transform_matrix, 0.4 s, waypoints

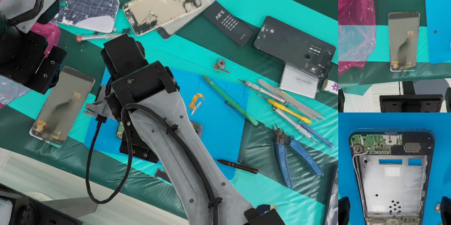R 253 82 34, -1 -1 -100, 99 13 -1, 91. L 236 282 183, -2 0 -100, -1 -100 0, 97. Camera 154 13 750, 18 7 -98, 40 -91 1
right matrix: -0.129 0.992 -0.006 0.253 0.992 0.129 -0.009 0.082 -0.008 -0.007 -1.000 0.034; gripper: 0.091
left matrix: 1.000 -0.006 -0.016 0.236 -0.006 -1.000 0.003 0.282 -0.016 -0.002 -1.000 0.183; gripper: 0.097

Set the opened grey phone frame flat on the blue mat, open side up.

right matrix: -0.126 0.992 -0.010 0.251 0.992 0.126 -0.012 0.077 -0.010 -0.011 -1.000 0.094; gripper: 0.097
left matrix: 1.000 -0.006 -0.014 0.235 -0.006 -1.000 0.002 0.282 -0.014 -0.002 -1.000 0.183; gripper: 0.098
